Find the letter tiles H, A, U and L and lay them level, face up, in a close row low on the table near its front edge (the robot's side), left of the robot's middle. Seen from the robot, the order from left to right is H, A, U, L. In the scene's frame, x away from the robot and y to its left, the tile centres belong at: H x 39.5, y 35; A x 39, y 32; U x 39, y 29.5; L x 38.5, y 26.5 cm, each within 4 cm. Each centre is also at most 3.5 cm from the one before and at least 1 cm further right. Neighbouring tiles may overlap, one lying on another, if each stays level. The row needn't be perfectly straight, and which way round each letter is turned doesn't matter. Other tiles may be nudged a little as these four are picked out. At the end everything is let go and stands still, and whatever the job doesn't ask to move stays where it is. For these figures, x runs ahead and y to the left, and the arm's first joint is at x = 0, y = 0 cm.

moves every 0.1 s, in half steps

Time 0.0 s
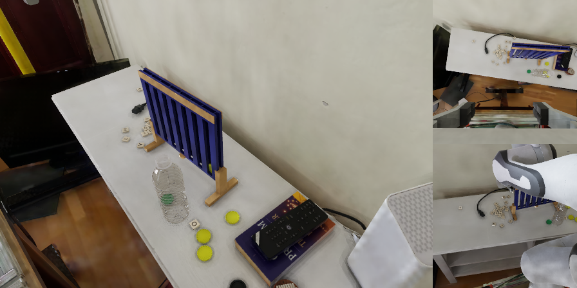C543 R420531374501600499573499432078e344444289

R502522513500492500500
R504546525500482500500
R507566536500478500490
R510564536500478500490
R509558533500478500500
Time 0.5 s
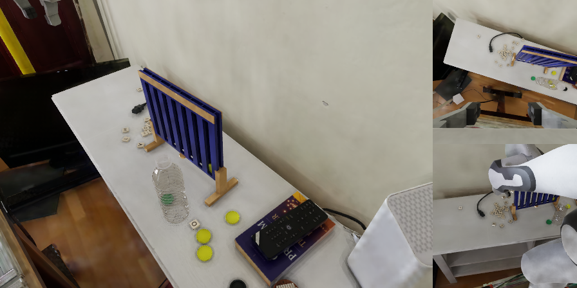C543 R421544380501600499584499446065e353440298

R508560535500478500496
R509562537500478500494
R510562536500478500500
R508560535500478500500
R508560535500478500494
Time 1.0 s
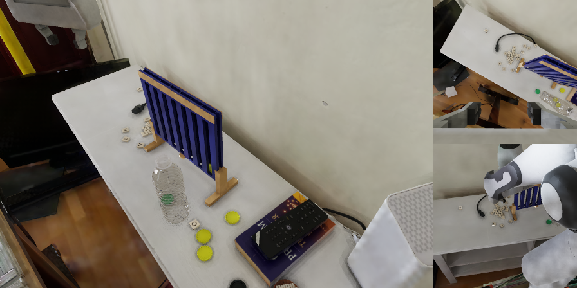C543 R422560389501600499594498465058e367437314

R507562536499476502494
R509560537499476502496
R508560539502478501500
R505558540502478501500
R504562537500478500496
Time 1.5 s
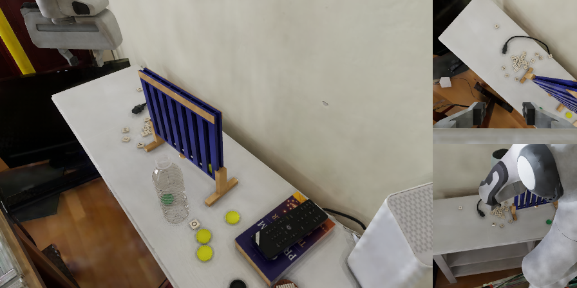C543 R423576399501600499599499486047e379441333

R505562540500478500500
R506562538500478500500
R509562533500478500500
R515562527500478500500
R516564525500478500500
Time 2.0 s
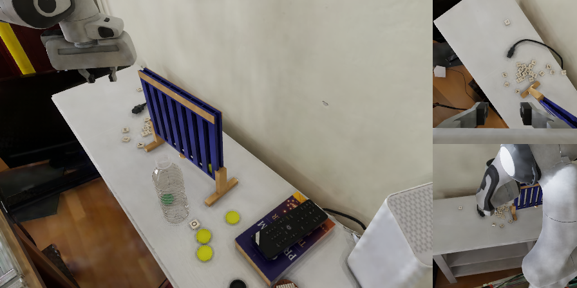C543 R425592407501600499600499508042e390450349

R521566519500478500492
R526566515500480500492
R527560509500482500500
R518538506500488500500
R512528503500490500500
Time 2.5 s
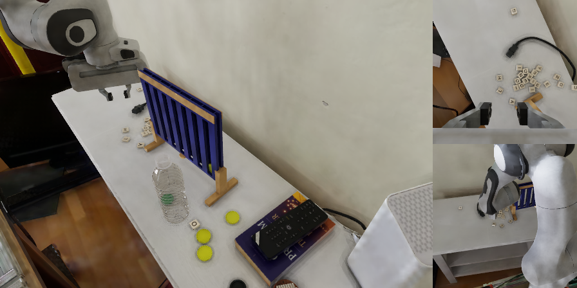C543 R430606409501600499597499523034e399461358

R513526501502490501500
R517532498502492501500
R514528499502494501500
R508518502500494500500
R505514503
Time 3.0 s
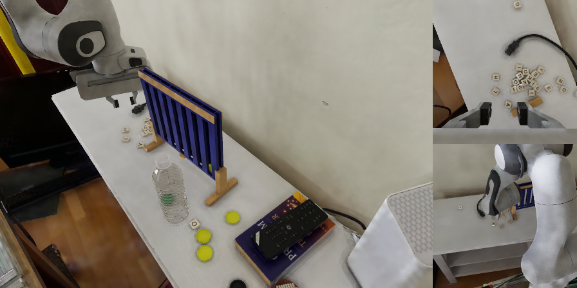C543 R433612409501600499596500530034e404465360

R507516500500496500500
R508516498
R510514499500496500500
R507512500500494500500
R504508500
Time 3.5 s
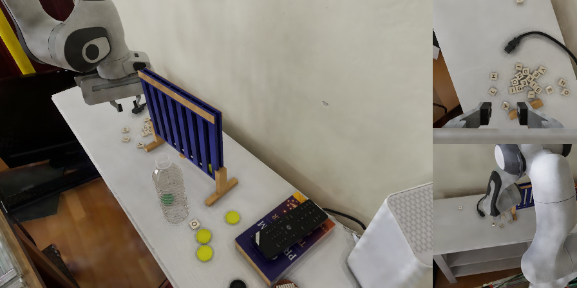C543 R435615409500600499594500533034e406468362

R502504501
hold
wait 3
R488516505500502500495
R477528512500502500495
R467544518
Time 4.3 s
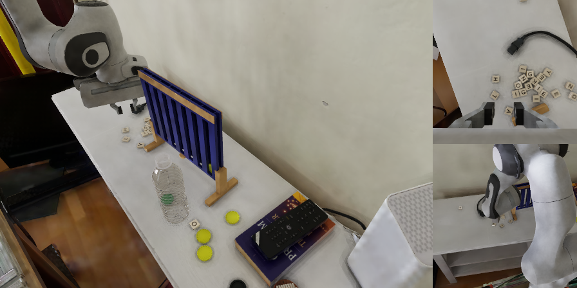C543 R431619410500600500594500533026e406470364

R471546518500504500500
R479540513
R489522507
R493518505
R495518504
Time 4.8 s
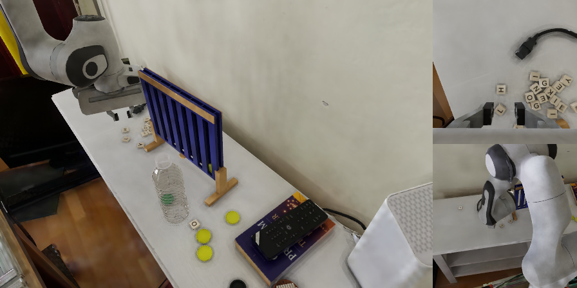C543 R427627413500600499595500531028e405477370

R493524505
R495518504
R495512504
R496510502
R496514502
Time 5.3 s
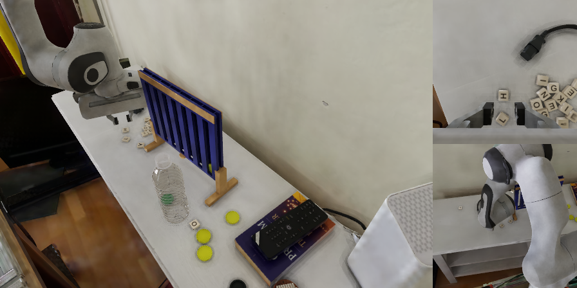C543 R425631414500600499595500531028e405481373

R496514502
R498510503
R499504502
hold
hold
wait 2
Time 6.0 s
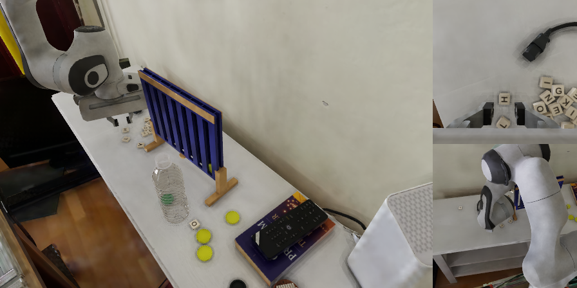C543 R424633414500600499595500531028e405483374

hold
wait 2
R501516498500502500500
R501532498500504500500
R502536501
R501524503
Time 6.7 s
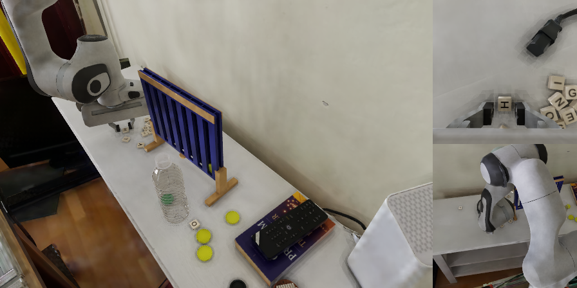C543 R424639414500600500596500529028e405487376

R501508503
R502506501
R502508501
R502506501
R499502502500500500495
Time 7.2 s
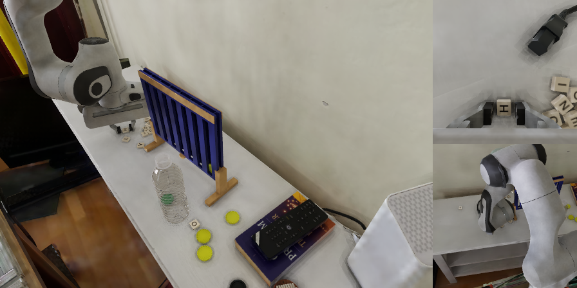C543 R425640414500600499596500529026e406489376

R499500502500500500495
R500500500500500500494
R502500501500500500494
R502500501500500500494
R500500500500500500494
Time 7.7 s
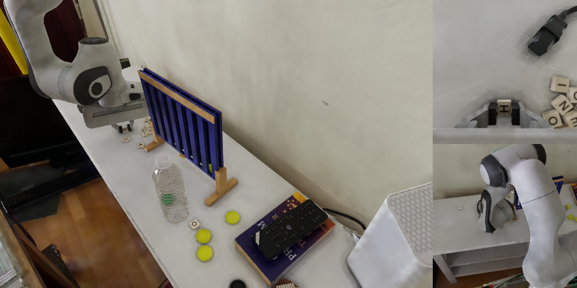C543 R425640414500600499596500529017e406488376

R500500500500500500495
R500500500500500500495
R500484500500500500507
R500468500
R498450499
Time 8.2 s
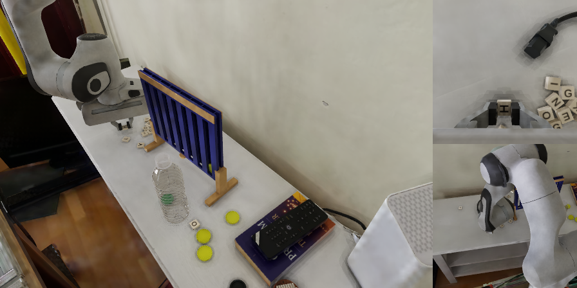C543 R425636414501600500596499529017e405486375

R498444499
R498466499
R499490497
R499506497
R499504502
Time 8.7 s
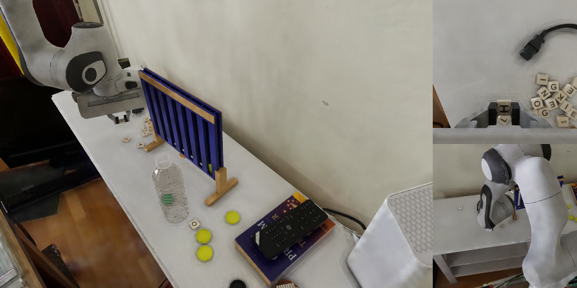C543 R425630414500600499596500529017e403480373

hold
hold
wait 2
R474500513500494500500
R447498527500488500500
R454498524500492500500
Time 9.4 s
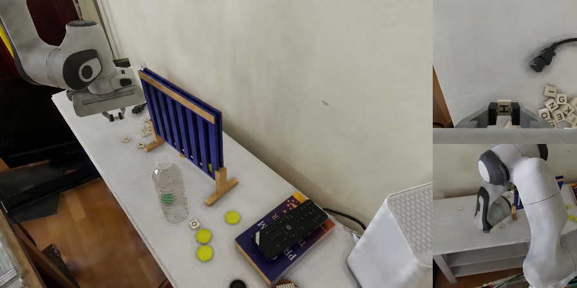C543 R418630418500600500594500534017e401480375

R457498522498492499500
R460498521498490499500
R440496532500488500500
R456496523501492498500
R466498519500492500500
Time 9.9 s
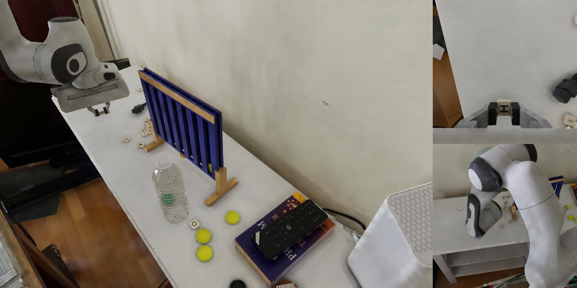C543 R406630424500600500590500543017e392480379

R461498524498490499500
R435498536500486500500
R455500525499492497500
R466500519500494500500
R463500525500490500500
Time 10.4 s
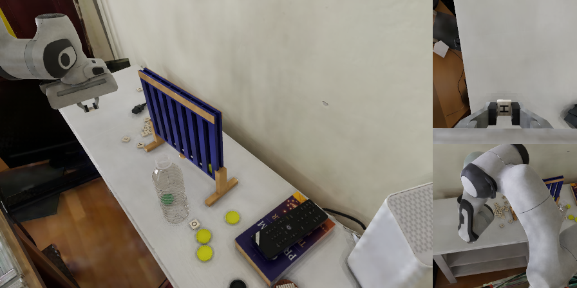C543 R394629430500600500586500551017e386480381

R437500537500486500500
R455502522498492499500
R463504520498492499500
R463504525501488498500
R441504535501488498500
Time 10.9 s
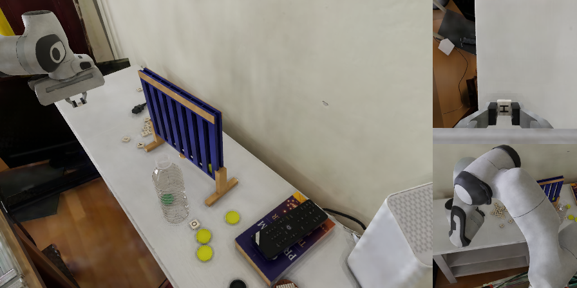C543 R380630438500600500580500561017e379482384

R442516529500490500500
R465524521498492499500
R481526517500494500500
R480518514
R482510511
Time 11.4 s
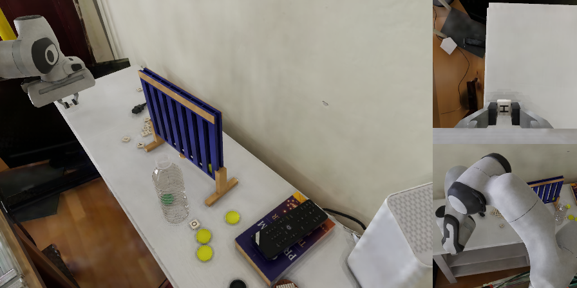C543 R371634443500600500576500565017e374487387

R493512505500498500500
R500518500
R500518500
R499516502
R501514503
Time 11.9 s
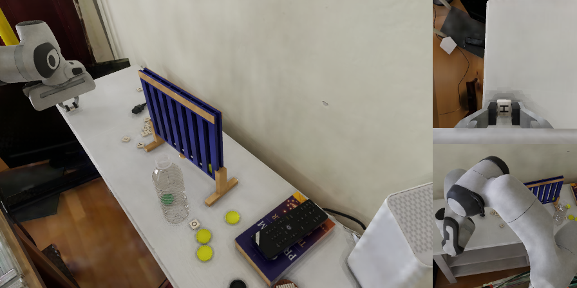C543 R371638443500600500575500566017e374490388

R501514503
R499512502
R499506502
hold
hold
hold
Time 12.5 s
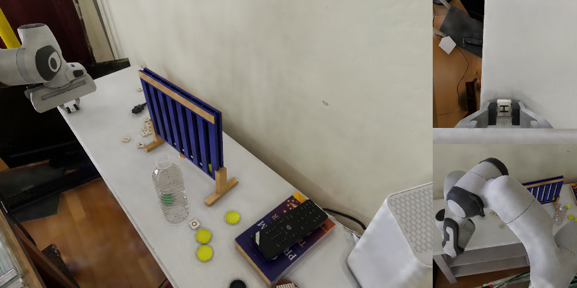C543 R371640443500600500575500566017e374492389

hold
hold
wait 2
R500500500500500500517
R500498500500500500517
R500486500500500500511
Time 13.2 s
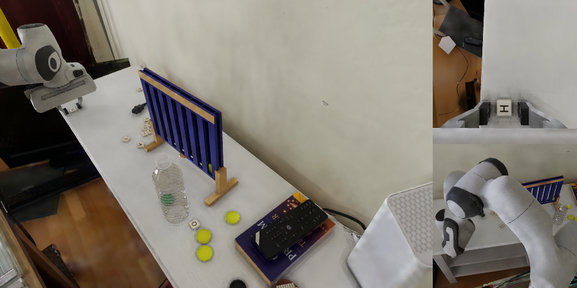C543 R371640443500600500575500566034e373491388

R500472500
R518448485496488495500
R535434472492476493500
R553454461494476494500
R558484460495482497500
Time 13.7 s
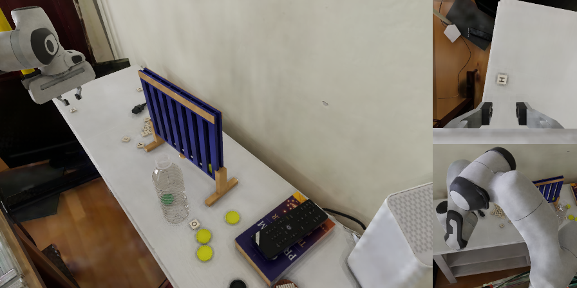C543 R379628438505600497565499576031e375481384

R560508456495484497500
R535502476499490497500
R533496475499490497500
R542496467496484495500
R564498456496482495500
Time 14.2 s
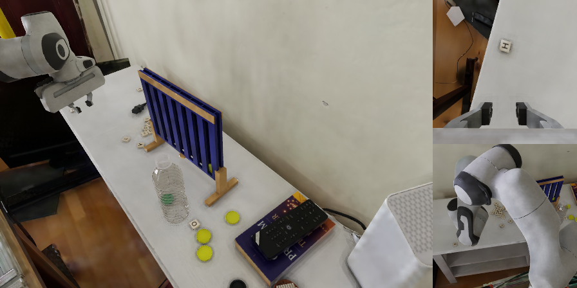C543 R391629429509599494555500584031e380480382

R540498475499490497500
R534498473499490497500
R541498468498484496500
R562496457498484496500
R542498471499490497500
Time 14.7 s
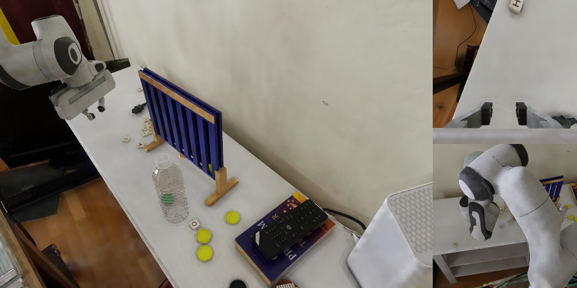C543 R404629421513599494545500590031e384479381

R536498474498490496500
R538498471496484495500
R561498459499482495500
R542498471501490498500
R535502472499490497500
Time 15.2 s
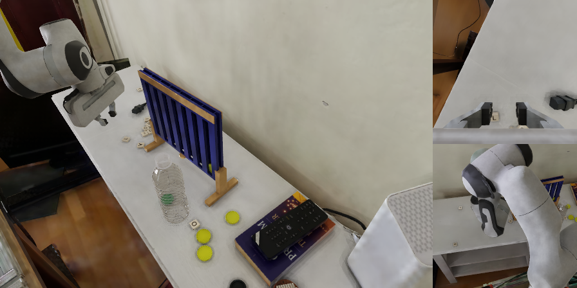C543 R415629413517598494534499594031e387478380

R540502470496484495500
R561500459499484495500
R539500472501490498500
R536502474499490497500
R542504471499486495500
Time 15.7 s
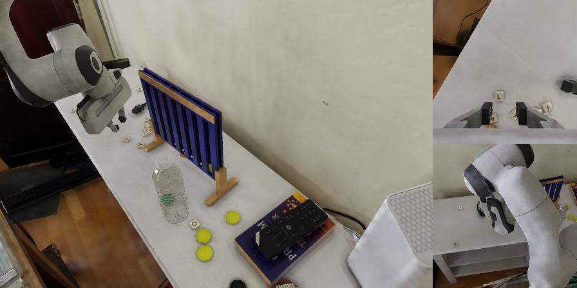C543 R427629406522597495522500597031e389480380

R555504465499486495500
R539504472499488497500
R527506481499492497500
R521508487501494498500
R521514484501494498500
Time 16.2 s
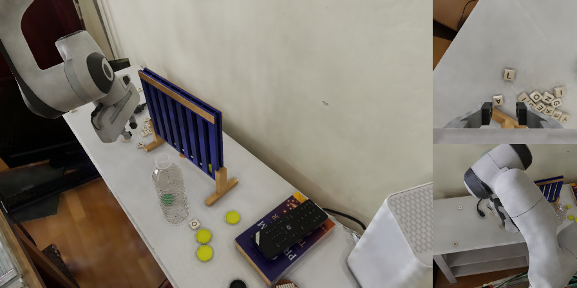C543 R436630399525597497514500599031e390484382

R519510488
R515506490
R511504493498496499500
R512506491
R512508491
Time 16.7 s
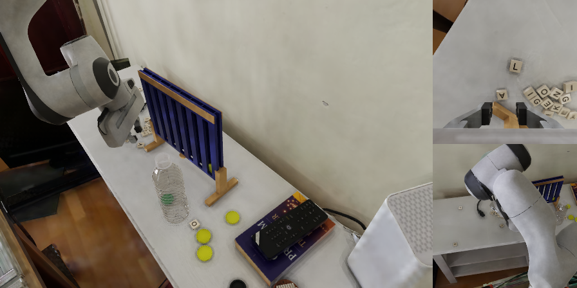C543 R440632397526596497512500599031e391487383

R509508492500498500500
R507504495
R504502498
hold
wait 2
R501516498
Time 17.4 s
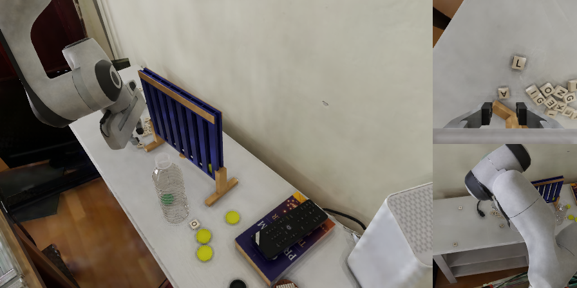C543 R441633396526596497511500599031e392489383

R502532497
R503534499
R501526503
R500510504
R499508502
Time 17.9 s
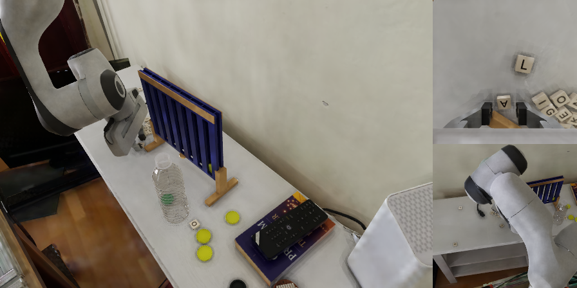C543 R441639396526596497511500599031e392494385

R498508499
R499506502
R499504502500500500495
R500502500500500500495
R500502500500500500494
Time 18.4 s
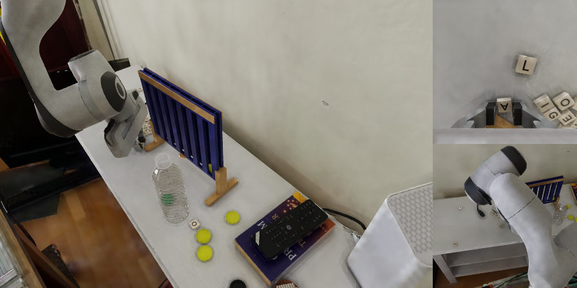C543 R441640396526597497511500599023e392495386

R500500500500500500494
R499500502500500500494
R500500500500500500494
R500500500500500500495
R500500500500500500495
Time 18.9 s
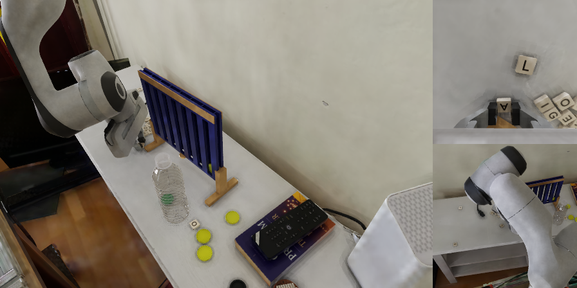C543 R441640396526597497511500599017e392495385

R500486500500500500507
R500470500
R498452499
R499444497
R499468497
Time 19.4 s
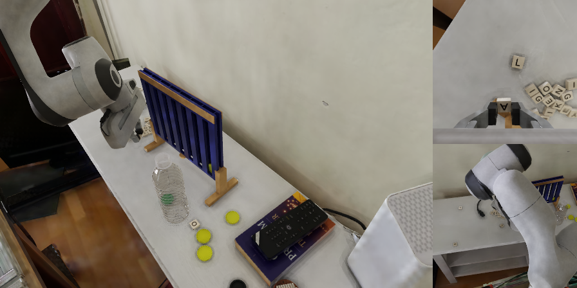C543 R441631396526596498511500599017e392487383

R499492497
R498506496
hold
hold
hold
R474498517500508500500
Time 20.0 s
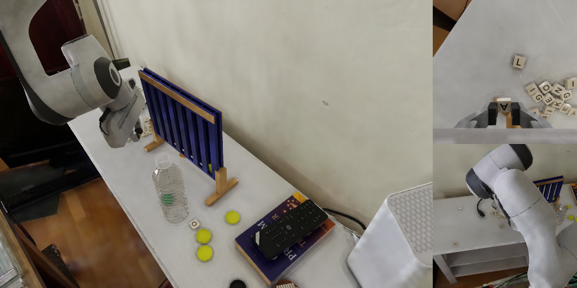C543 R441630396526597497512500599017e392486382

R449498533500518500500
R451498529498514499500
R457498526498514499500
R457500526500518500500
R440498537499520502500
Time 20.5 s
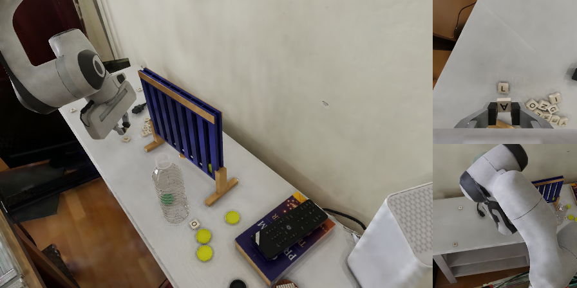C543 R428630404525597494527499596017e385483383

R455496530498514499500
R460498525498514499500
R456502528500518500500
R439500538499520502500
R455498530500514500500
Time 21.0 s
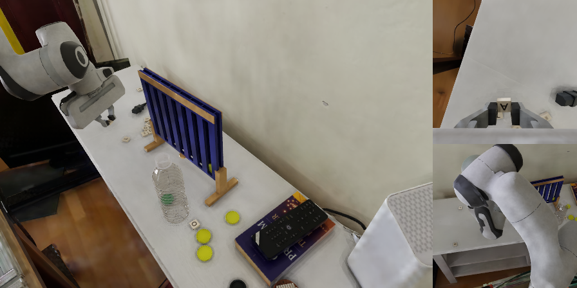C543 R414630413524596489541500591017e379480383

R460498525500514500500
R454500527500520500500
R438498540497520501500
R455496530498512499500
R463498525500514500500
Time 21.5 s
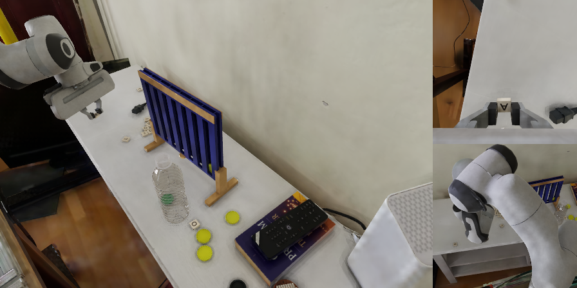C543 R402629421523596486554499584017e373479383

R456502528500520500500
R438500540499520502500
R452500530497514501500
R461502524500514500500
R458506529500518500500
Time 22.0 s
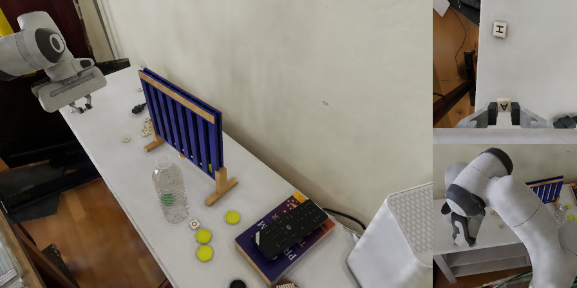C543 R390629428520597483567499574017e369480384

R438506540500520500500
R457504526498512499500
R472512521500510500500
R478520518499512502500
R467524525499510502500
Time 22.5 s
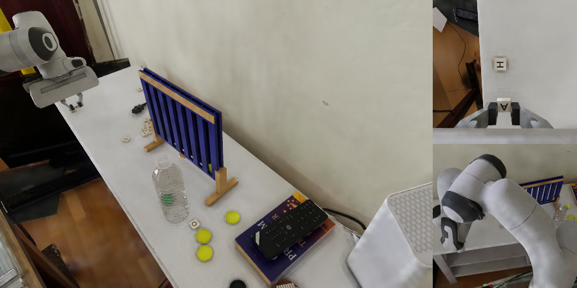C543 R379632435517597480576500565017e366484386

R468518519498510499500
R482510511500506500500
R493514505
R501518503
R501520503
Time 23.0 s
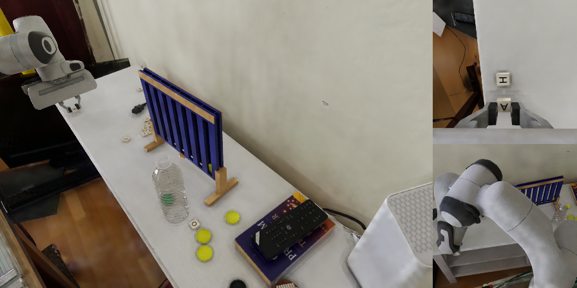C543 R376636437517596480578500562017e364488388

R498518503
R496514502500502500500
R497516501
R497514501
R499508502
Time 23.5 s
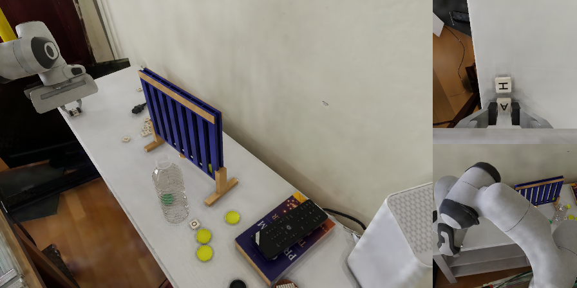C543 R376639437517596479579500562017e364491389

hold
hold
hold
R499500502500500500517
R499500502500500500517
R500486500500502500511
